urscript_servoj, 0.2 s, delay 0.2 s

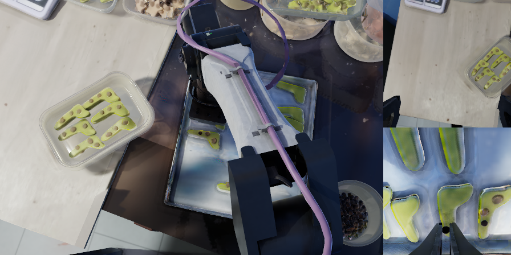R joints 26 132 102 -60 0 116, 393 -61 42, -1 -1 -100, -100 0 1, 6. L joints 13 75 91 -78 5 11, 278 300 328, 47 2 -88, 2 -100 -1, 90. Camera 156 -74 756, 26 6 -96, 21 -98 0
servoj([0.4506, 2.3062, 1.7736, -1.0478, 0.0076, 2.0257]) # right
rq_move(237) # right
servoj([0.2351, 1.3050, 1.5796, -1.3628, 0.0921, 0.1899]) # left
rq_move(0) # left

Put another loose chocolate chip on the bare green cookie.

servoj([0.4609, 2.3173, 1.7754, -1.0392, 0.0010, 2.0342]) # right
rq_move(247) # right
